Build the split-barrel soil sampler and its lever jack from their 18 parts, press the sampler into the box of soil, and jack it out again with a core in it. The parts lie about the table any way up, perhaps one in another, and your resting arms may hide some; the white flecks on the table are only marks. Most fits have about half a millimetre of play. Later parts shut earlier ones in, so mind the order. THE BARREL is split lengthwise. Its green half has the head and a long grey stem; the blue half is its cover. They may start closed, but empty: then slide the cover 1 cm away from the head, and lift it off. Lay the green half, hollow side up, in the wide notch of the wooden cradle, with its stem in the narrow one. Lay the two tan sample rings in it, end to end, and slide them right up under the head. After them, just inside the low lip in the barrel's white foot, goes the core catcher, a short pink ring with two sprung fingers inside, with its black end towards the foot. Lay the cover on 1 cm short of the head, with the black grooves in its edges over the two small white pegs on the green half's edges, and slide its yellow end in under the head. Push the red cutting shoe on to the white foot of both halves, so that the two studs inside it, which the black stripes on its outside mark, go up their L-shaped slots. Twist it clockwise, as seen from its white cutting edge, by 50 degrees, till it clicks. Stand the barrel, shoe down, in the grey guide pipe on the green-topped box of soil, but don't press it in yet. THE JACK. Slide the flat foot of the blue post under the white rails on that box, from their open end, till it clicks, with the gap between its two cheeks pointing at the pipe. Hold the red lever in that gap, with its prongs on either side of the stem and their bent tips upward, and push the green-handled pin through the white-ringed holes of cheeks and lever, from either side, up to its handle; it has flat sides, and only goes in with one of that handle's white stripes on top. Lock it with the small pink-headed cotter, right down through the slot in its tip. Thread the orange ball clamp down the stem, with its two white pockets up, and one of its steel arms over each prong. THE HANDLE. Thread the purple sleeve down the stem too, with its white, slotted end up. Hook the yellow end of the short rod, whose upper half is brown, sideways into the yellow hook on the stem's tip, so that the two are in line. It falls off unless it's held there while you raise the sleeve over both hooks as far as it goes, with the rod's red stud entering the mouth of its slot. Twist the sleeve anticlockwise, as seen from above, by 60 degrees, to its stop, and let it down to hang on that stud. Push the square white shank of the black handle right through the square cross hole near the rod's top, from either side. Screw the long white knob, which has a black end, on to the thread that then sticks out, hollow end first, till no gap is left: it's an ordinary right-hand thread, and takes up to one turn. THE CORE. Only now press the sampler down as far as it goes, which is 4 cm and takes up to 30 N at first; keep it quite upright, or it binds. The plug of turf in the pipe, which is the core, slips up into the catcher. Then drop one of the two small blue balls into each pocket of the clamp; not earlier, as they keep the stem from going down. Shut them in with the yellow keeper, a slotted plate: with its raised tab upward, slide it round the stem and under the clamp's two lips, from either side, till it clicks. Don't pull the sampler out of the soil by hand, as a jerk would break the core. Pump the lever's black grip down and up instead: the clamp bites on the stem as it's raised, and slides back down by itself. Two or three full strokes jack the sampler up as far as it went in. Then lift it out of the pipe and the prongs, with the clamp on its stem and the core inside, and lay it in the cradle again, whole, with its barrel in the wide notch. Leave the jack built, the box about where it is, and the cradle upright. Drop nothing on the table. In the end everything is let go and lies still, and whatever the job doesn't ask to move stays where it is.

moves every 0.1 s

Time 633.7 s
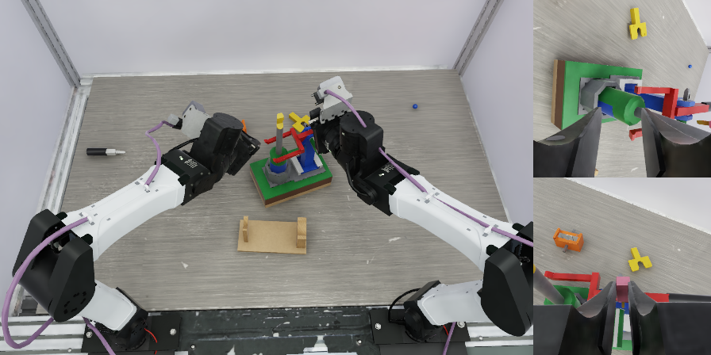C560 R521681393460521589590490543012 L486696385516557580564432536036

R493477520513503517490
R494482517512503515490
R495485515510503513490
R496484510509502511490
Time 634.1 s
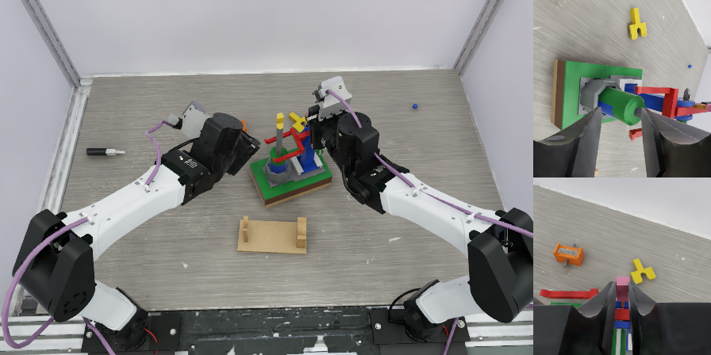C560 R519683397461515591591494541012 L486696385516557580564432536036

R497483507509502510490
R499485505508502509490
R499487504507501508490
R499490504506501507490
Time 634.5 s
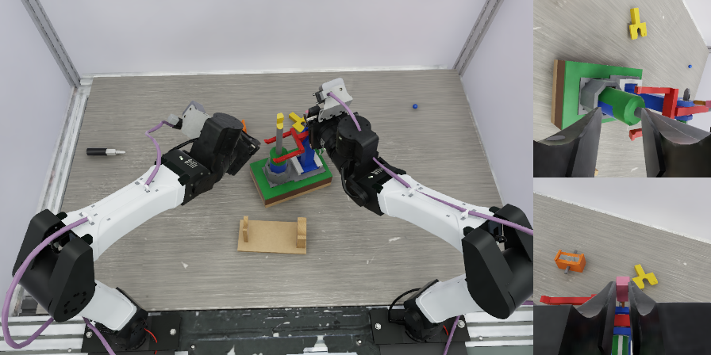C560 R519684398460511591591496540012 L486696385516557580564432536036

R500493503505501507490
R499493503504501506490
R499493502504501506490
R499491502503501505490
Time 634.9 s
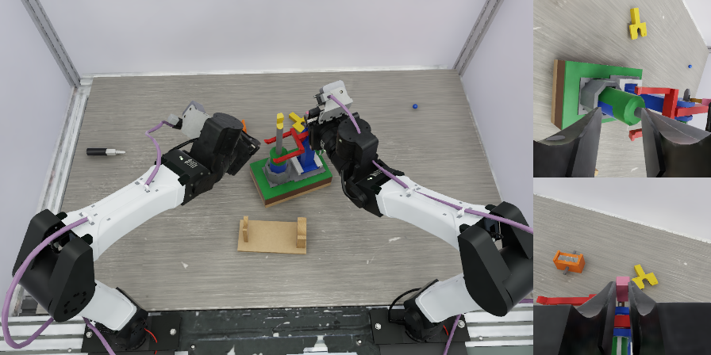C560 R519685399461510591592496540012 L486696385516557580564432536036

R499487502504501506490
R499486502504501506490
R499486502504501506490
R499487502504501505490
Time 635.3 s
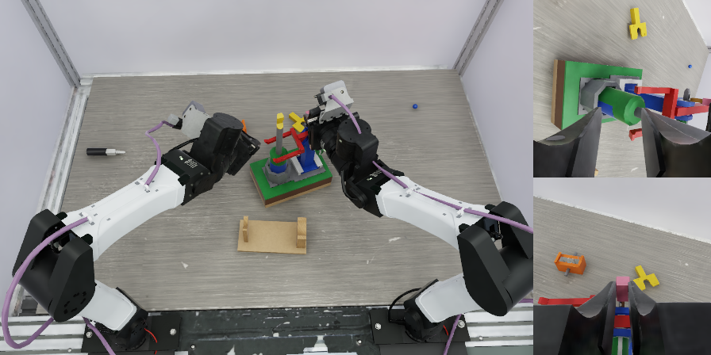C560 R519684399461509592592498540012 L486696385516557580564432536036

R499489501504501504490
R499491501503500503490
R500495500
R499498500
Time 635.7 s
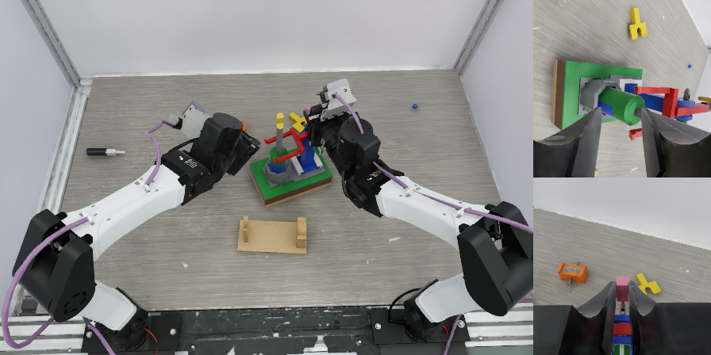C560 R519682399461505592592500539012 L486696385516557580564432536036

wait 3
R499502499
R497504498499499499490
R497505498
R498506498498499498490
R497507499
